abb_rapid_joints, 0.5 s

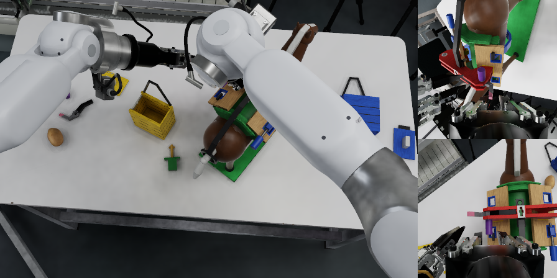R joints 75 76 -102 75 -147 -9 66, 615 -59 309, 34 1 -94, -57 -79 -21, 26. L joints -65 -68 118 -69 26 -36 -33, 660 -9 294, 27 -78 -56, 47 62 -64, 21. Camera 184 -41 1081, 35 1 -94, 4 -100 0
T_ROB_R: MoveAbsJ [74.6,75.8,-102.5,74.6,-147.1,-9.3,65.6], vmax, fine, tool0;
T_ROB_R: g_MoveTo 25.9;
T_ROB_L: MoveAbsJ [-65.0,-68.4,117.9,-69.0,25.9,-35.6,-33.5], vmax, fine, tool0;
T_ROB_L: g_MoveTo 20.8;

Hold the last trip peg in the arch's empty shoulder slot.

T_ROB_R: g_MoveTo 27.1;
T_ROB_L: MoveAbsJ [-66.2,-65.6,125.1,-68.5,35.8,-33.8,-43.3], vmax, fine, tool0;
T_ROB_L: g_MoveTo 27.3;
